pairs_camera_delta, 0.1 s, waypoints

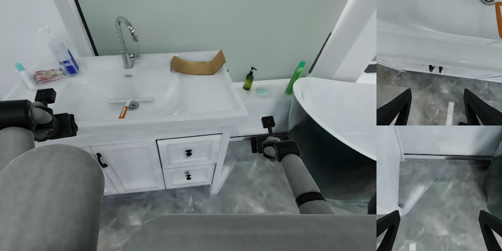R 333 69 815, 11 -4 99, 98 -13 -12, 89. L -400 13 606, -15 11 98, 97 -17 17, 59. Base. Camera 490, 0 -69 -72

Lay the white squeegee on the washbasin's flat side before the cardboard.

R: position x=+0 y=-1 z=+0 rotation rx=-0.1 ry=+0.1 rz=-0.3 | L: position x=+0 y=+0 z=+0 rotation rx=-0.2 ry=-0.6 rz=+0.1 grip=+1 | base forward=+10 left=-2 turn_left=-0.6
